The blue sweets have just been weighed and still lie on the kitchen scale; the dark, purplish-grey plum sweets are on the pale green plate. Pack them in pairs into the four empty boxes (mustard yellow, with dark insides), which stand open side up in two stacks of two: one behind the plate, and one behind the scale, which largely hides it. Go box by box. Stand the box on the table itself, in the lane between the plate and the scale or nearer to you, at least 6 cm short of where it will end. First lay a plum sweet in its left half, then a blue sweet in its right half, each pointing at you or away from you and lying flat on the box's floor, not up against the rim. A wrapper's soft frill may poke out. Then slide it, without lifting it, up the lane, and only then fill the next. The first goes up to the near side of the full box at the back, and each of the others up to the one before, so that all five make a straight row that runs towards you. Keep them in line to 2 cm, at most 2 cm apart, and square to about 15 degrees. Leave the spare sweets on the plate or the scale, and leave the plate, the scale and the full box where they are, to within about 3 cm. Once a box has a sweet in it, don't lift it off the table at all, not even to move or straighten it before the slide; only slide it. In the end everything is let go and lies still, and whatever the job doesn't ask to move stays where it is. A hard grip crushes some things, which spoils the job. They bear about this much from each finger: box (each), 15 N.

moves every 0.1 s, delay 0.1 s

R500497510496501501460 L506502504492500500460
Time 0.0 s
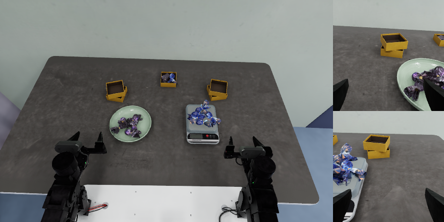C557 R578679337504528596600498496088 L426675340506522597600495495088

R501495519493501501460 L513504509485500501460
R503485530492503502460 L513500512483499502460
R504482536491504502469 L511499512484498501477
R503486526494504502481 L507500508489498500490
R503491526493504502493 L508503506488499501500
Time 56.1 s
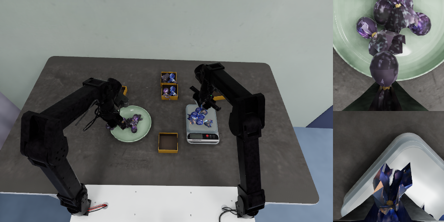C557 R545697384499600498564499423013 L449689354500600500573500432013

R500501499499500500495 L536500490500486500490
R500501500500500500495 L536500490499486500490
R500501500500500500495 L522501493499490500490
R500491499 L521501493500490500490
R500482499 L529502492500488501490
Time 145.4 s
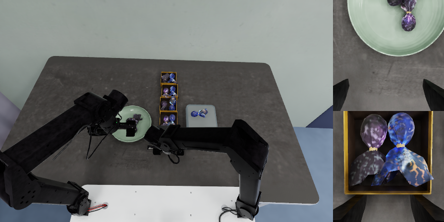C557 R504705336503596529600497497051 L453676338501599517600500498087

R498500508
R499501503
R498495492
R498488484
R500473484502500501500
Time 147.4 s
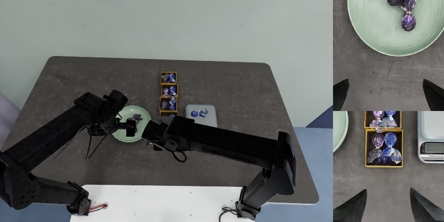C557 R507673329502592540600498498051 L453676338501599517600500498087

hold
hold
hold
hold
hold
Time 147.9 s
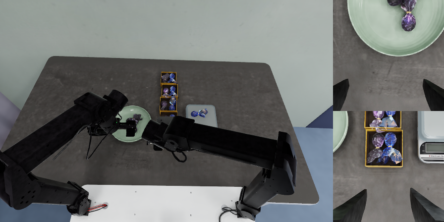C557 R507673329503592540600498498051 L453676338501599517600500498087

done
